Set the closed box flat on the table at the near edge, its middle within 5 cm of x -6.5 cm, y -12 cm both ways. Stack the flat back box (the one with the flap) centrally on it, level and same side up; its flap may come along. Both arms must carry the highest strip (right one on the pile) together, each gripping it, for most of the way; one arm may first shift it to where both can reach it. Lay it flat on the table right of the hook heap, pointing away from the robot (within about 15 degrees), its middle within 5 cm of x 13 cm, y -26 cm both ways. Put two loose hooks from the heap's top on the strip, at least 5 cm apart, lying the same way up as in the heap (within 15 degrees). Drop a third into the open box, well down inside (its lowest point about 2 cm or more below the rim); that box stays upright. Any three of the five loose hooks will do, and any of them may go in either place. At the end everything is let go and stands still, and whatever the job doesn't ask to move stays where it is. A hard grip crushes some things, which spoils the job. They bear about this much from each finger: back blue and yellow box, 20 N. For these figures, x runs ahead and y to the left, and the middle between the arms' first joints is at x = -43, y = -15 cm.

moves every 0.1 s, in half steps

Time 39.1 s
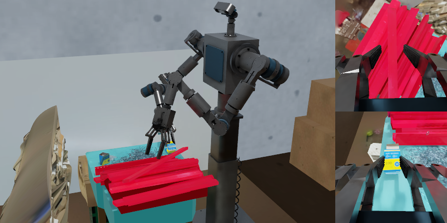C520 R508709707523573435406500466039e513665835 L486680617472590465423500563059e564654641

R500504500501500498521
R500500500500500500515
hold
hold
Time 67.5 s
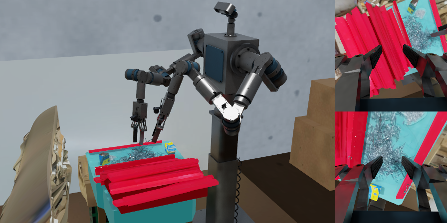C520 R464703702494598481439511578051e501637786 L487669642466594500500500600056e567623596

R478492360470442542500e521518495
R489484377474450537500e517514493
R497482403481462529500e514510497
R499488442489476519500e508506496
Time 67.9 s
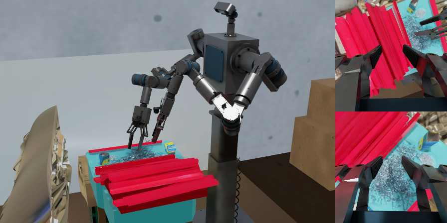C520 R461700675479587456411501546051e505641786 L487669642466594500500500600056e567623596

R502494477495492507500e503502499
R501498496
hold
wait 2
R500512500500500500495
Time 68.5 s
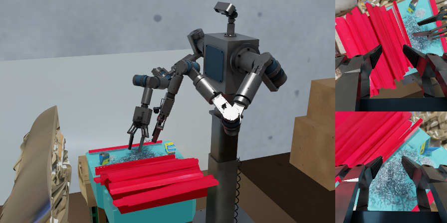C520 R461700673478587455410500544050e505641785 L487669642466594500500500600056e567623596

R500524500500498500495
R500516500500498500492
R502518501500500500492
R500524500500500500492
